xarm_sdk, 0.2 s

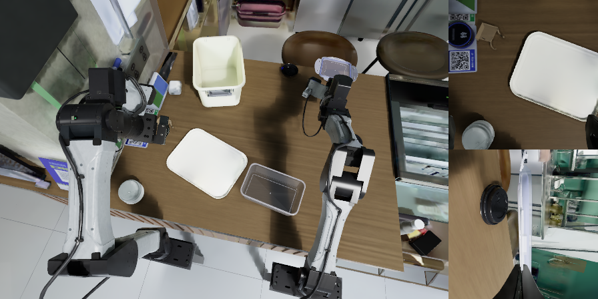R 700 -257 115, 92 -14 -37, 37 -4 93, 1. L 273 277 320, 49 1 -87, 1 -100 -1, 97. Camera -11 -10 873, 42 13 -90, 22 -98 -4
right.set_servo_cartesian([700.0, -257.4, 115.4, 111.8, 0.9, 81.6])
right.set_gripper_position(12)
left.set_servo_cartesian([273.3, 276.8, 319.6, -179.5, -29.1, 0.6])
left.set_gripper_position(843)

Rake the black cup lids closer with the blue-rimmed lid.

right.set_servo_cartesian([695.9, -257.9, 104.1, 117.9, 0.4, 81.2])
right.set_gripper_position(0)
left.set_servo_cartesian([273.3, 276.7, 319.5, -179.5, -29.2, 0.6])
left.set_gripper_position(844)
